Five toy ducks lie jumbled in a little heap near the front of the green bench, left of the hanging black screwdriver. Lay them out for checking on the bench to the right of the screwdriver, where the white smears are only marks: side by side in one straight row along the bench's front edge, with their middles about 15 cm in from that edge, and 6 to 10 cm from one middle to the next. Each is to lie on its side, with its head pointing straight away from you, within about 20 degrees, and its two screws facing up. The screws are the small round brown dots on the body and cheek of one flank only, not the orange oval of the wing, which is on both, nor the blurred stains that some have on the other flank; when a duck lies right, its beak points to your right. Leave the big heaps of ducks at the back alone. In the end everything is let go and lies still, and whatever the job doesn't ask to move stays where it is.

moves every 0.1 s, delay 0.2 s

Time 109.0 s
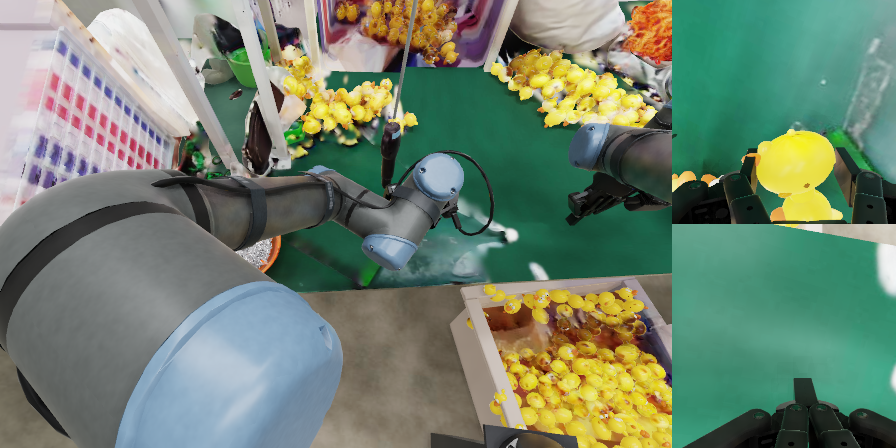C559 R630682354481597486403480486000 L523683355486595528522530407055

L513502500493526505490
L513502500493527505490
L514501499492528505490
L514501499492529505490
L514501499492530504490
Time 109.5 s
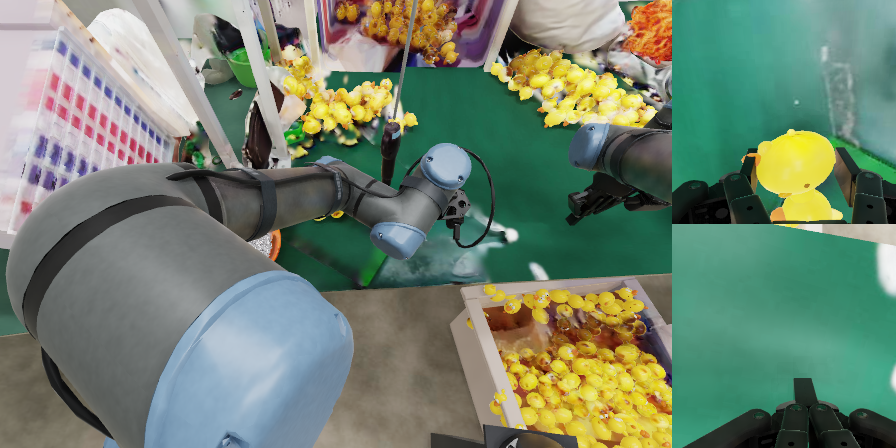C559 R630682354481597486403480486000 L529684355490597521476518405055

L514501499492531503490
L515501498492531503490
L514500499493530503490
L514500498493530502490
L514500498493530502490
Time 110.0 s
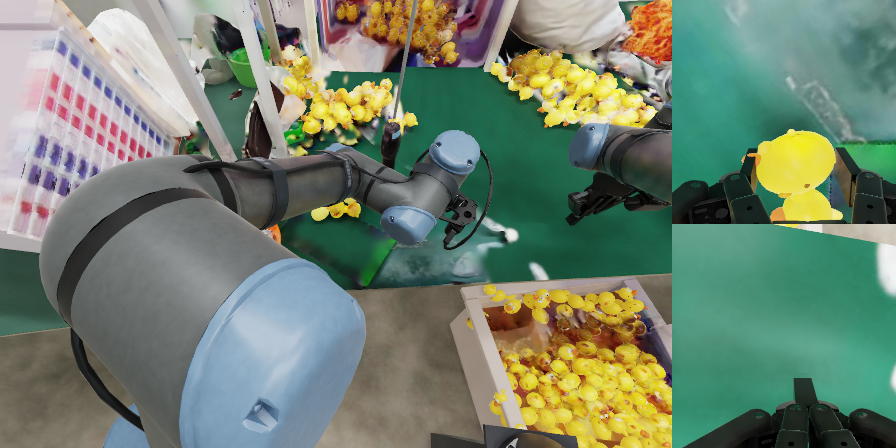C559 R630682354481597486403480486000 L535684354492599514437506423055

L514500497494530501490
L513500498494529501490
L513500497494527500490
L513499498494526500490
L512499497495525500490
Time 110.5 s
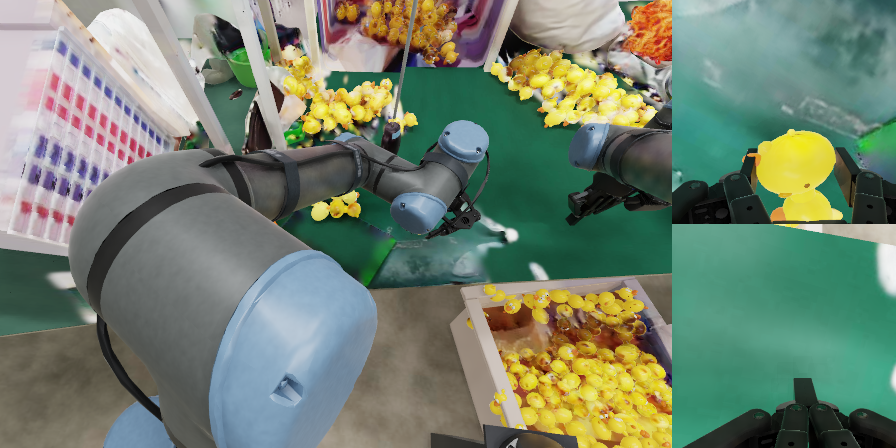C559 R630682354481597486403480486000 L542684354495600505407497464055

L511499498496524499490
L510499497496522499490
L509499498496520499490
L508499498496518499490
L507499498497515499490
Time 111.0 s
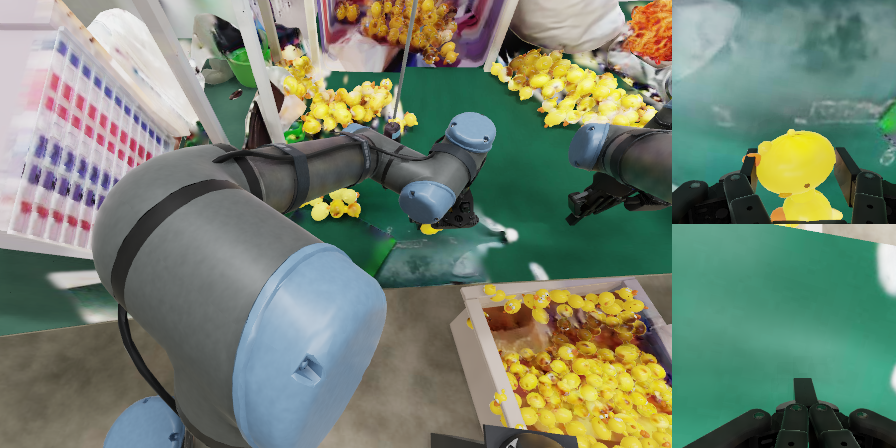C559 R630682354481597486403480486000 L547684353497600500400497498055

L506499498498513499490
L504499499498510499490
L503500499498508499490
L502500499499504500490
hold
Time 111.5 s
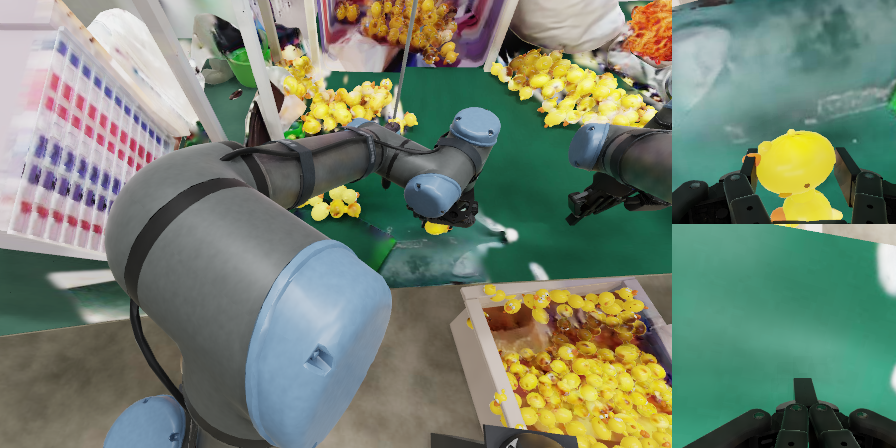C559 R630682354481597486403480486000 L550683352499600496402500520055

hold
hold
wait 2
L500506500
L500512500
L500517500
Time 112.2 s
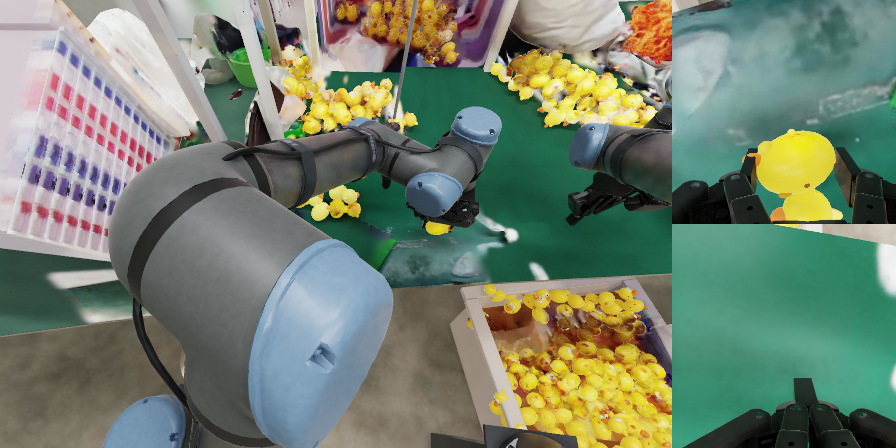C559 R630682354481597486403480486000 L550683352499600496402499522055

L499513500
L499509500
L499507500
L499506500
L499504500
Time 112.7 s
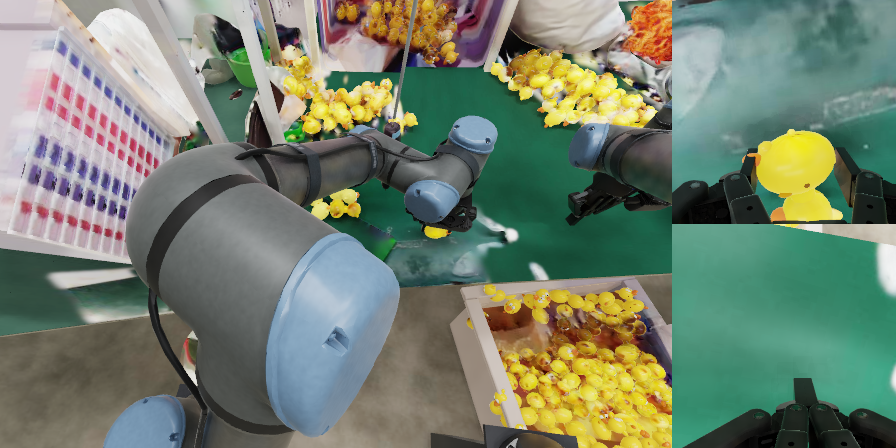C559 R630682354481597486403480486000 L550688352499600496402500522055

L500503500500500500514
L500503500500500500513
L500501500500500500513
L499499500500500500507
L499493500
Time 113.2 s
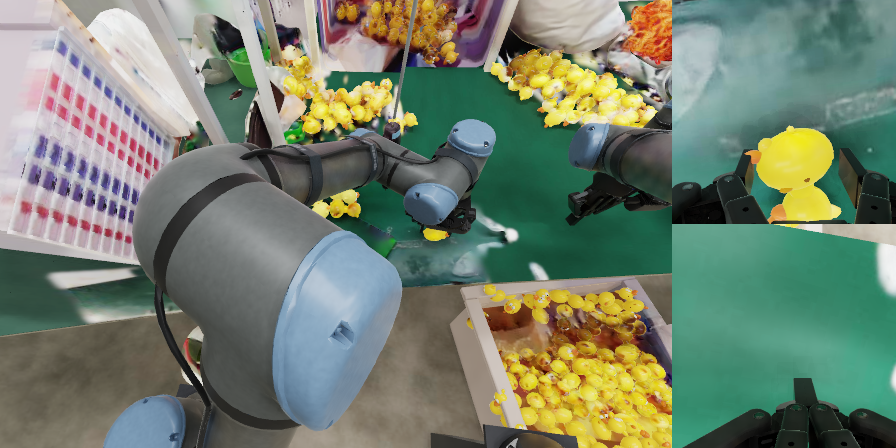C559 R630682354481597486403480486000 L550690352499600496402500522068

L499487500
L500482501
L501484502
L501484502500500499519
L500483502500500499519
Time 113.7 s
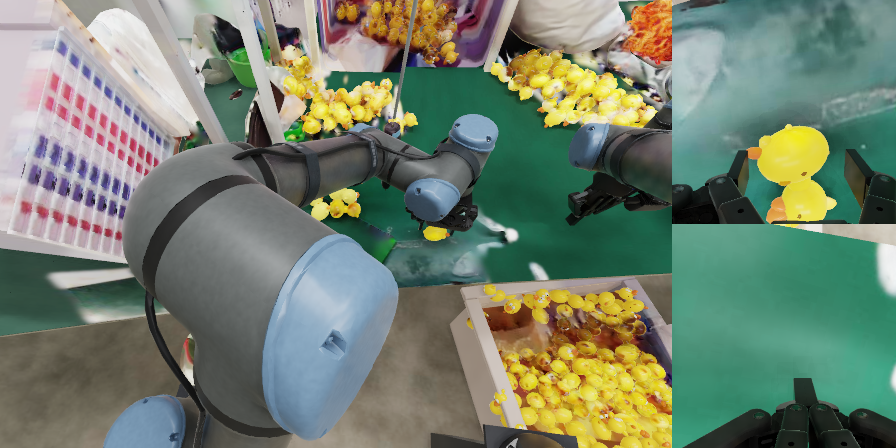C559 R630682354481597486403480486000 L550687352498600495402499522068

L500481501500500499518
L499481502
L499486502
L500492503
L500497502
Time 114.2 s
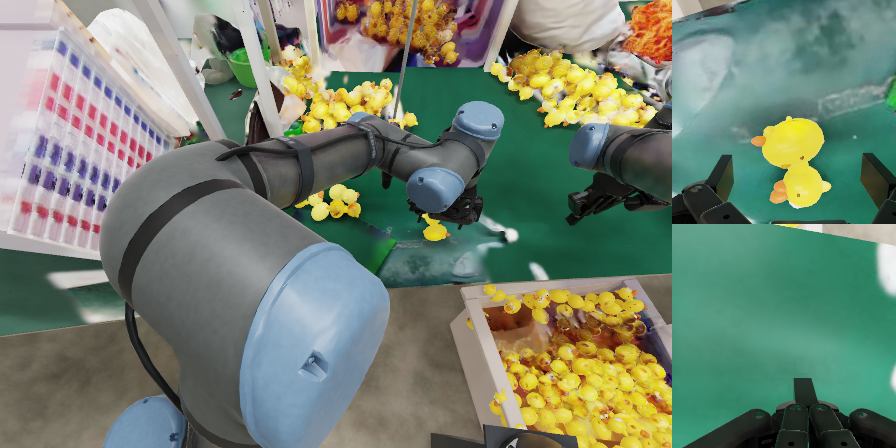C559 R630682354481597486403480486000 L550679351499600495403500523087

L499497502
L499498501
L499498501
L499498502
L499498502
L499498502
L499498502
L499498502
L499498501
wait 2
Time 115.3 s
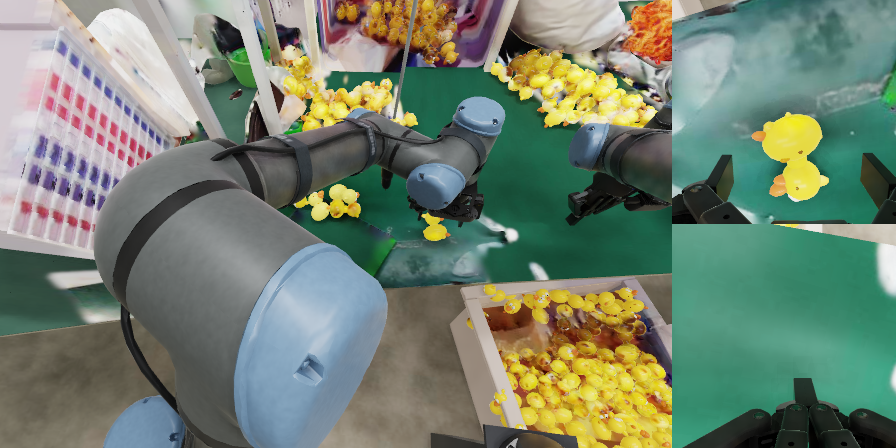C559 R630682354481597486403480486000 L550679352499600495403500522087

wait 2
L485494500501497501500
L449481499502490503500
L407467494503482504500
L383463483503477505500
L389470475503478505500
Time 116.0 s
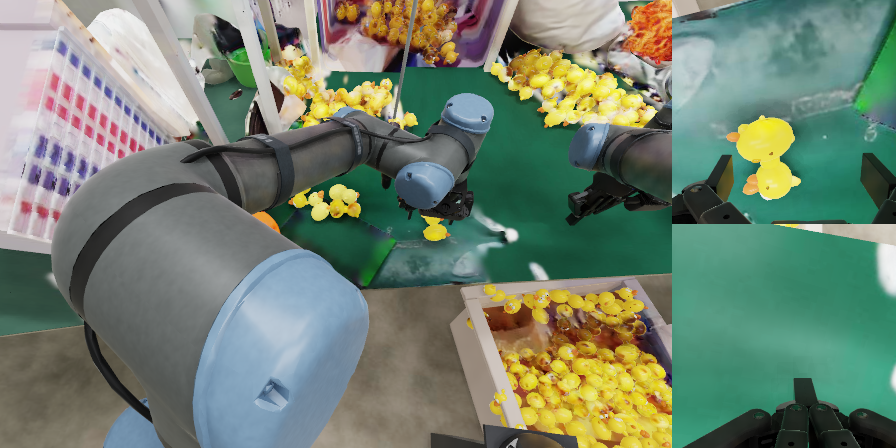C559 R630682354481597486403480486000 L539674351497600497401498515087

L422482477502484504500
L463493488501492502500
L491499496
hold
hold
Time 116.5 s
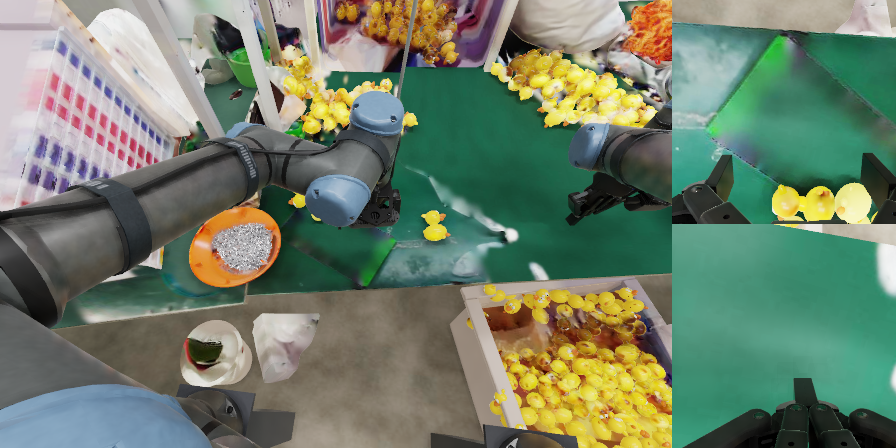C559 R630682354481597486403480486000 L503664343492600498401492490087

hold
L493503516501495501500
L472511556502482504500
L440522602503467508500
L412532624503457510500
L437523580502472506500
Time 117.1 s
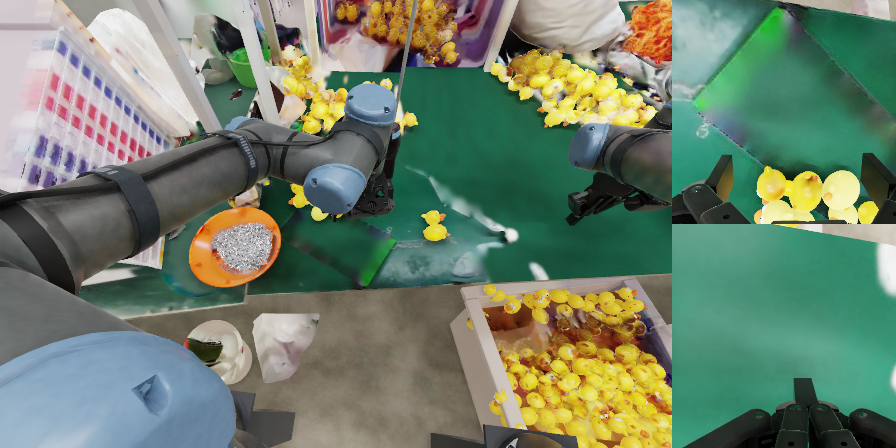C559 R630682354481597486403480486000 L494668360488599499405488470087

L439523564502475505500
L453518544502483504500
L460515537501485504500
L490504509500497501500
hold
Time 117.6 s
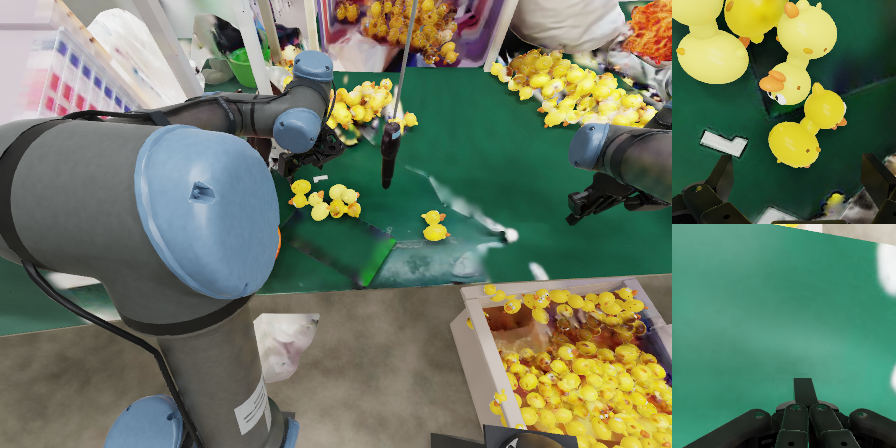C559 R630682354481597486403480486000 L466677389481598495425482436087

hold
hold
L499507500500500500479
L498513500501500499479
L497517499501500499480
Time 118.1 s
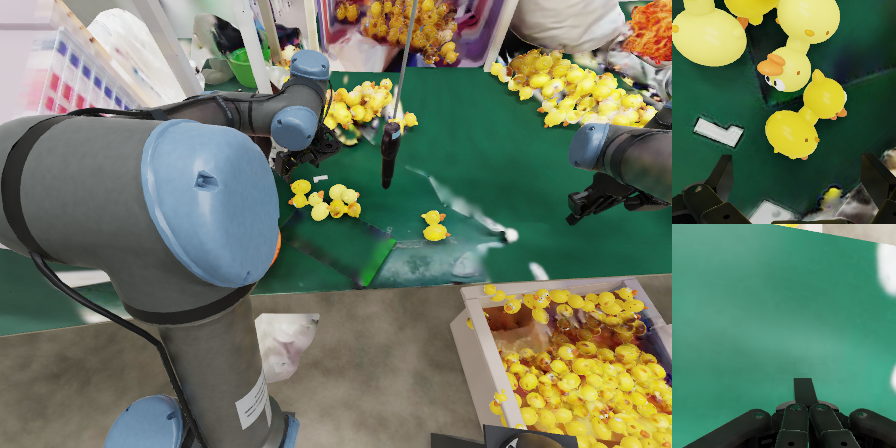C559 R630682354481597486403480486000 L465678390480598495426482435087

L498512499
L498512499
L497514499
L496518499
L496517499
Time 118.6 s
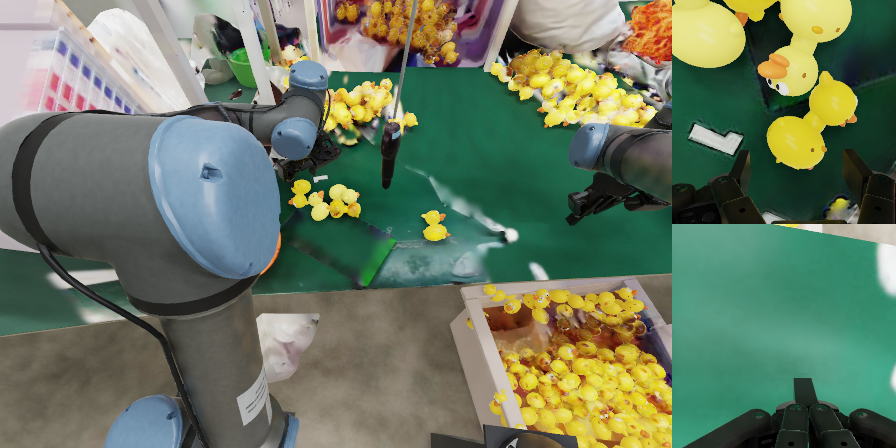C559 R630682354481597486403480486000 L465683390481598496426483435066

L496515499
L497512499
L498509499
L499506499
L499505499
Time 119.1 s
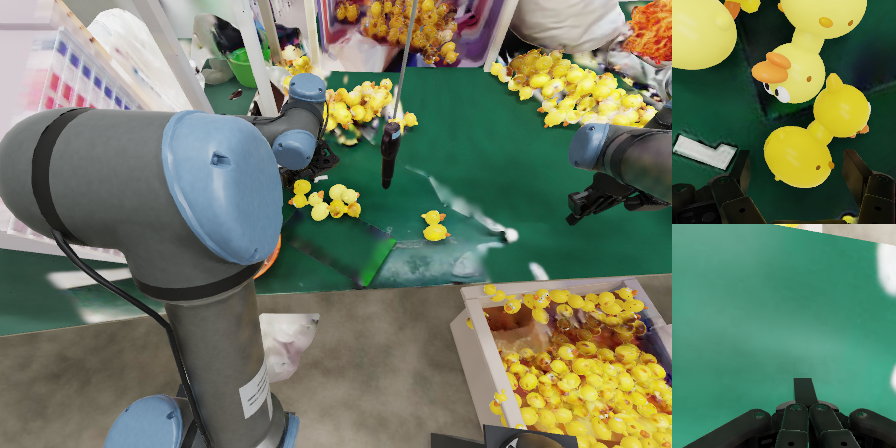C559 R630682354481597486403480486000 L463690390481598496426483435066

L499504499499500500460
L498503499499500500460
L499501499500500500460
L499500500500500500460
L500494500500500500460
